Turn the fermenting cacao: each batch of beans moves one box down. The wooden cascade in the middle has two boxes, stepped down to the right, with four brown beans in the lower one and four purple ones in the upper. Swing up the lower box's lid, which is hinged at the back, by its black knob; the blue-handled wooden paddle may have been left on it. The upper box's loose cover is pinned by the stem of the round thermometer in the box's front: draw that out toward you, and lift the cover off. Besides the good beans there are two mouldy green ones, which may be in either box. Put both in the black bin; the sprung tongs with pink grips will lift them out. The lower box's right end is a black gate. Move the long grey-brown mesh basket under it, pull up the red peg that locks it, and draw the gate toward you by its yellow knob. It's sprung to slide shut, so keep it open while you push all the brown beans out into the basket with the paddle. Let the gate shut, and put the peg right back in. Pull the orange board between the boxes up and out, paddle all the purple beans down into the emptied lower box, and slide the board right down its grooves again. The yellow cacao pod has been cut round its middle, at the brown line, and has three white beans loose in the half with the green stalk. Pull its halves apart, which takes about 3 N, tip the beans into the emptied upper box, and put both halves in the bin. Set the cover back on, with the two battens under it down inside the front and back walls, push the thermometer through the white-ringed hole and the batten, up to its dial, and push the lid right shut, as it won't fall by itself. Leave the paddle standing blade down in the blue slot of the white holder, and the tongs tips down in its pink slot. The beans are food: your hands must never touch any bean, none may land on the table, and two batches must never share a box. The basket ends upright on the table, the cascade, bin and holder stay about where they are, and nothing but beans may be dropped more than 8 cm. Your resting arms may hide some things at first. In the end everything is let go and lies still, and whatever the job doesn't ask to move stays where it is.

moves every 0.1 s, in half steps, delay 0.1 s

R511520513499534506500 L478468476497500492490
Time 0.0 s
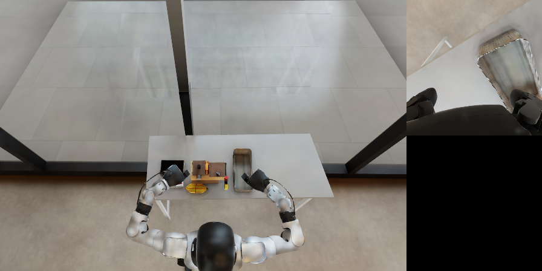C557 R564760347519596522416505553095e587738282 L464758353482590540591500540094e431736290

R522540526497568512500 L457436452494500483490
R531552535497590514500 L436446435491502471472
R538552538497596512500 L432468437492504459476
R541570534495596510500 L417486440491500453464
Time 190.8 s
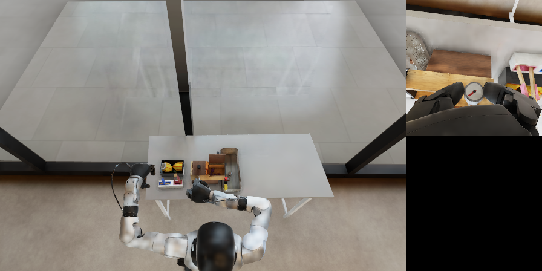C557 R493765344499578562401506490024e560738313 L436753350518598494528500596048e429730286

hold
hold
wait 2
R500500502500504500490
R500500504500510500490
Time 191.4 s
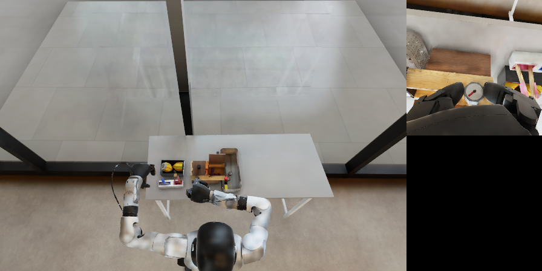C557 R493764344499578563401506491024e560738313 L436753350518598494528500596048e429730286

R502500504500510500490
hold
R502504504
R499504510
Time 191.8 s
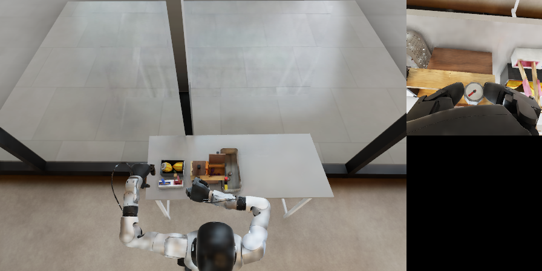C557 R493764345501578563400506495024e559739313 L436753350518598494528500596048e429730286

R499504514
R499504514
R499502510
R499502506
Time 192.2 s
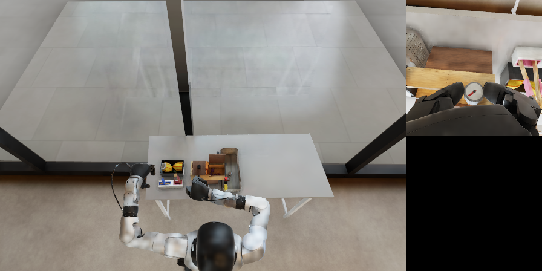C557 R493764347501578563400506495024e559739313 L436753350518598494528500596048e429730286

hold
hold
hold
hold
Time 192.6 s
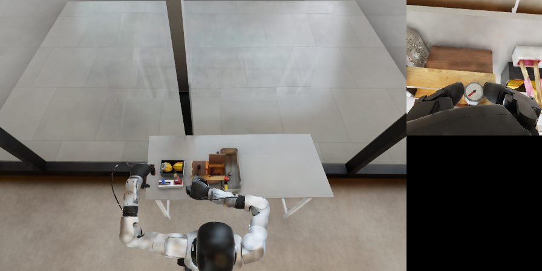C557 R493764347502578563400506495024e558739314 L436753350518598494528500596048e429730286

R501500512
R502500524
R501500534
R500502536
R502502536
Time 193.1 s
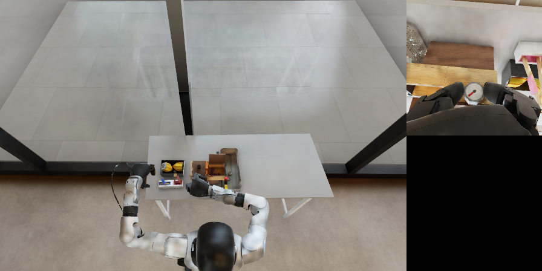C557 R493765352502578563400506495024e557737314 L436753350518598494528500596048e429730286

R503502534
R502500522
R501500510
hold
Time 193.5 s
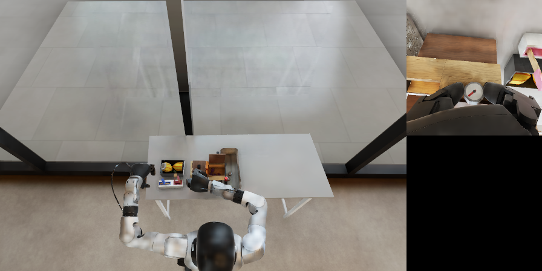C557 R493765356501578563400506494024e555736315 L436753350518598494528500596048e429730286

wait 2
R502500504
R501500506
R499500506500500500517
R500500504500500500517
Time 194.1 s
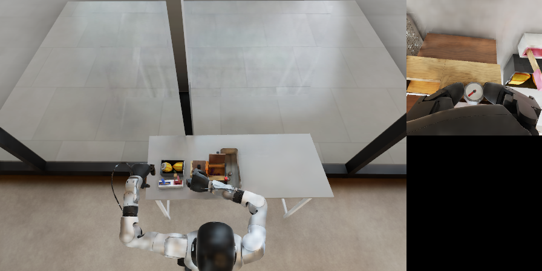C557 R493765357501578563400506494024e555736315 L436753350518598494528500596048e429730286

R502500502500502500514
R500500500500500500509
R500500500500500500508
R502500500500500500507
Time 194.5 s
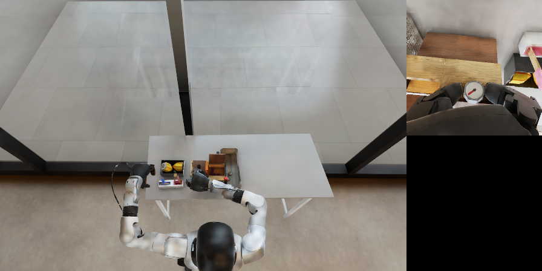C557 R493765357501578563400506494030e555736315 L436753350518598494528500596048e429730286

R502500500500500500506
R502500500500500500506
R501488492500500500506
R502472484500500500506
R498462478500500500506
R496460476500500500505
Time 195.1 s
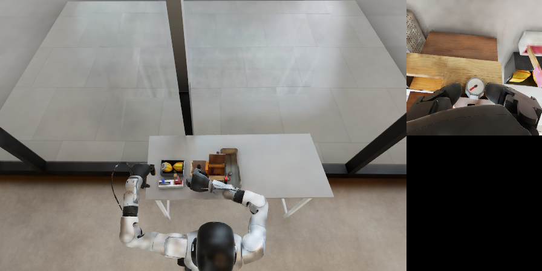C557 R493762356502578563400507494031e556735315 L436753350518598494528500596048e429730286

R520456498485524515509
R544452522469548529509
R558448540460564540512
R560448542458566542511
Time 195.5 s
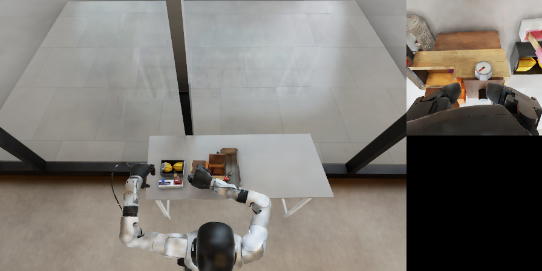C557 R499753357505586551402495517035e559733315 L436753350518598494528500596048e429730286

R562448544458568542513
R564448544458568542511
R566454547458570542512
R564456546460570542510
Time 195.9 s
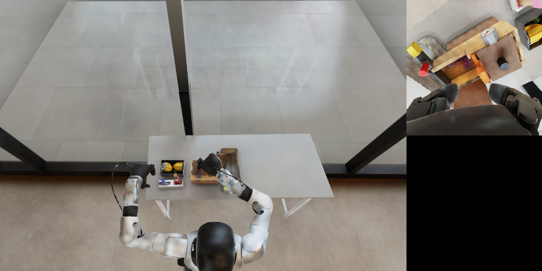C557 R509745364500596529417483553041e560732315 L436753350518598494528500596048e429730286

R564472546460570542511
R566488547458570542510
R566526547458570540509
R568558547458570540507
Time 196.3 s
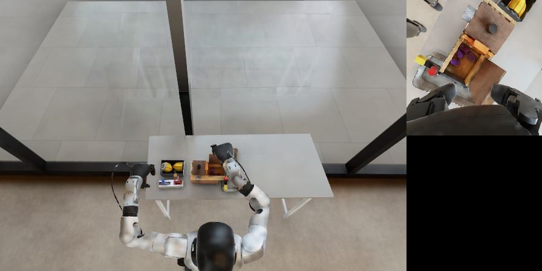C557 R519741372483598508452484586047e557730316 L436753350518598494528500596048e429730286

R547550531474546524506
R527528513489522509506
R508508503498504500506
R502504500500500498505
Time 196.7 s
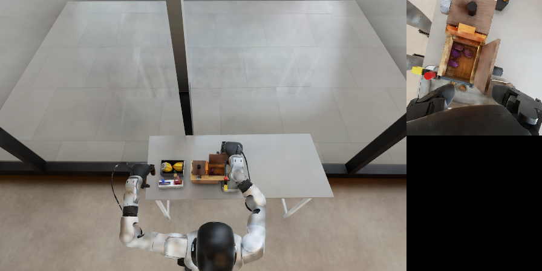C557 R526748377469595499477493597048e554731317 L436753350518598494528500596048e429730286

R500502500500500496505
R500502500502498496505
R500502500502498496505
R500500500502498496505
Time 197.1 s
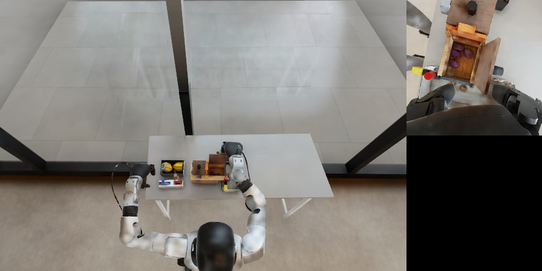C557 R526748377469595499477493597049e554731317 L436753350518598494528500596048e429730286

R502500500500500498505
R502500500500500500505
R502500500500500500505
R502500500500500500505
R502526500500502500505
R502552498500504500505
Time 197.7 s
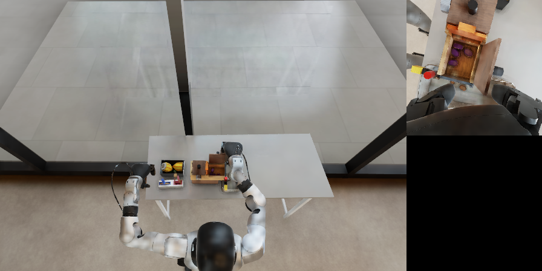C557 R526749377470595500477493597049e554732317 L436753350518598494528500596048e429730286

R499538486498504500505
R493508471496500500505
R492488463494498499505
R494490459492500499505
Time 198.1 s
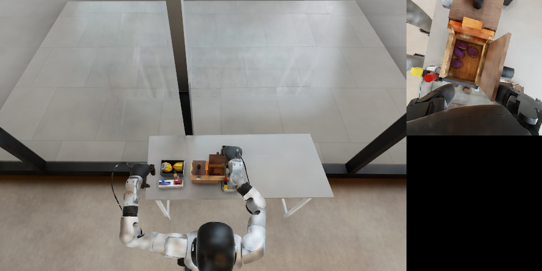C557 R526754374470595498478495597049e556735315 L436753350518598494528500596048e429730286

R493496447486500501505
R492502435482500502505
R492518435478500502505
R492528441478500502505
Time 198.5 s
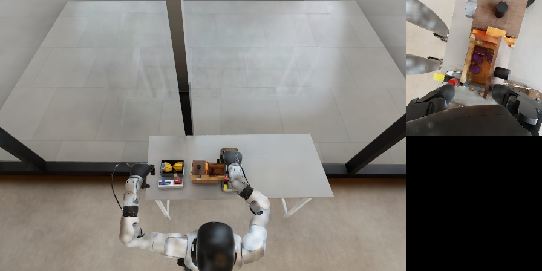C557 R526753364470595490478503597049e559735315 L436753350518598494528500596048e429730286

R496524463486502501505
R498526476488502501505
R500532482488502501505
R500534482486502501505
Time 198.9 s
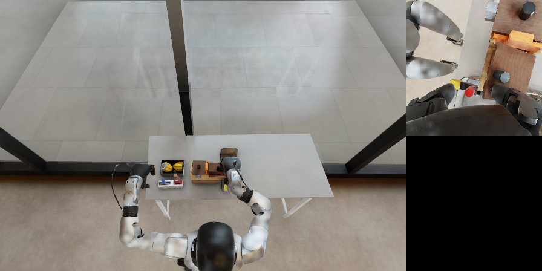C557 R525758357470593480478514597049e560736314 L436753350518598494528500596048e429730286

R499522488492500501505
R497518494494500501505
R496520496494500501505
R498520498494500501505
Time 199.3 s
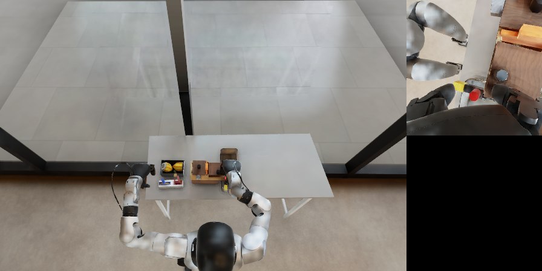C557 R525761355470593477478517596049e561738313 L436753350518598494528500596048e429730286

R498514498494500501505
R498514498496500502505
R498516498496500502505
R496518498494500501505
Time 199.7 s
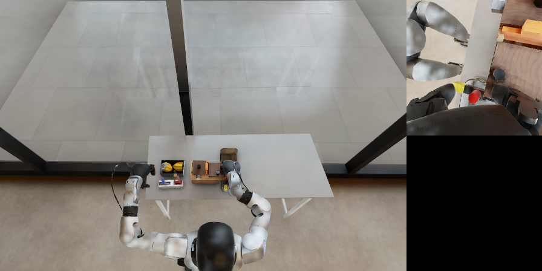C557 R525764355470592474478520596049e560739313 L436753350518598494528500596048e429730286

R496516498494500501505
R498512498496500502505
R496512496496500502505
R496512496496500502505
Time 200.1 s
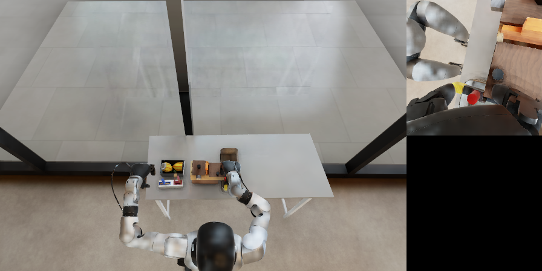C557 R525765355470592474478520595049e560740312 L436753350518598494528500596048e429730286

R498512496496502502505
R498512496496500502505
R498512496496500502505
R498512496496500502505
R496512496496502502505
R498512496496502502505
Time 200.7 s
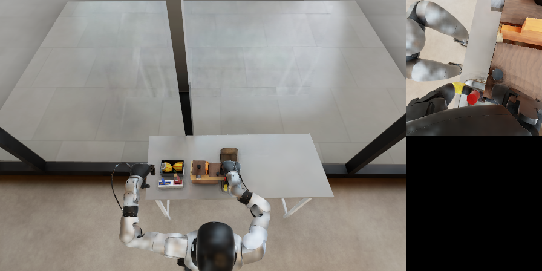C557 R525765355470592474478520595049e560740312 L436753350518598494528500596048e429730286

R498512496496500502505
R499512494496500500505
R499512494496500500505
R499512494494500499505
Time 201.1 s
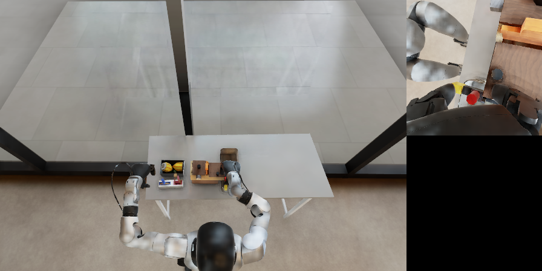C557 R525765355470592474478519596049e560740312 L436753350518598494528500596048e429730286

R499512494494500499505
R499510494494500501505
R497492494494500501505
R497476494494500501505
R498460496496500500505
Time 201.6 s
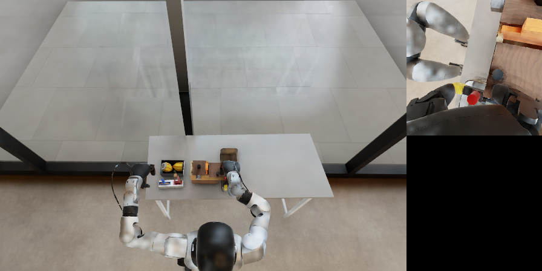C557 R525764355470591472478521595049e560739313 L436753350518598494528500596048e429730286

R500450502502500500505
R551456489511506513505
R603462478518510524505
R631458473527512533505
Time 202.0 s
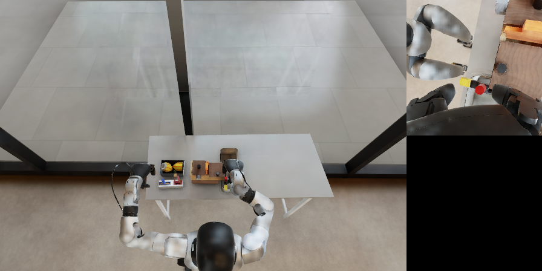C557 R531758353467591474480520596049e565736311 L436753350518598494528500596048e429730286

R623448476535508534505
R573454489528504523505
R526460501519498512505
R499474506510496505505
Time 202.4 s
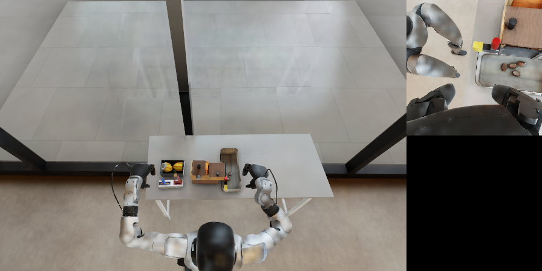C557 R550754349452587488485505599049e580741296 L436753350518598494528500596048e429730286

R500490502504500502505
R502492502504502502505
R502494502502502502505
R502494500502500500505
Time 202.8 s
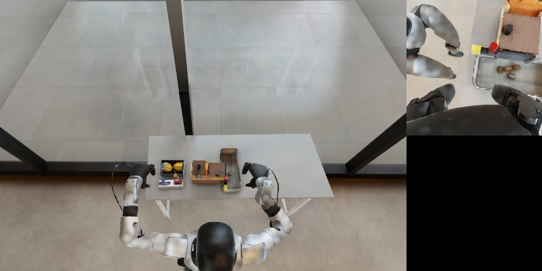C557 R550752350451586490484502599049e580741296 L436753350518598494528500596048e429730286

R502498500500500500505
R502498500500500500505
R500500500500500500505
R500500500500500500505
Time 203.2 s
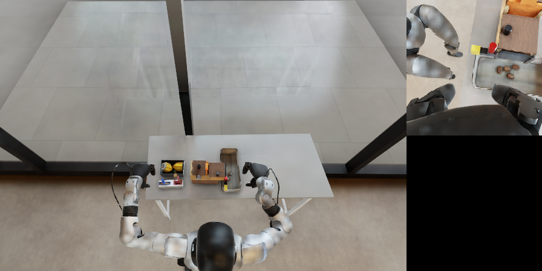C557 R550752350450586490484502599049e580741296 L436753350518598494528500596048e429730286

R500500500500500500505
R500500500500500500505
R500500500500500500505
R500500500500500500505
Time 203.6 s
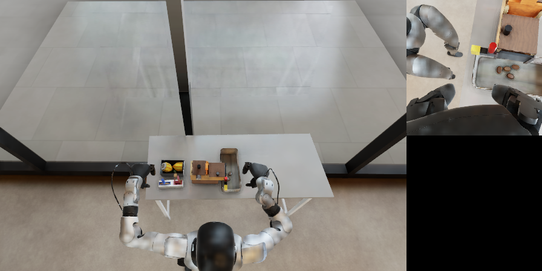C557 R550752350450586490484502599049e580741296 L436753350518598494528500596048e429730286

R500500500500500500505
R500500500500500500505
R500500500500500500505
R500500500500500500505
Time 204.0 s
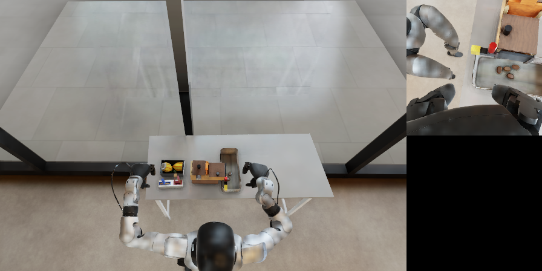C557 R550752350450586490484502599049e580741296 L436753350518598494528500596048e429730286

R500500500500500500505
R500500500500500500505
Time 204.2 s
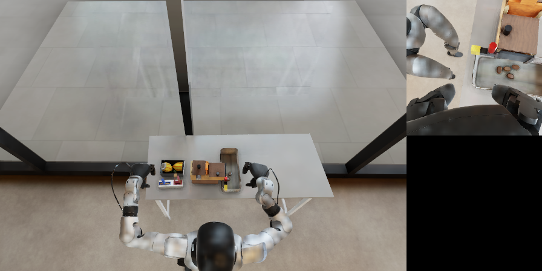C557 R550752350450586490484502599049e580741296 L436753350518598494528500596048e429730286

done
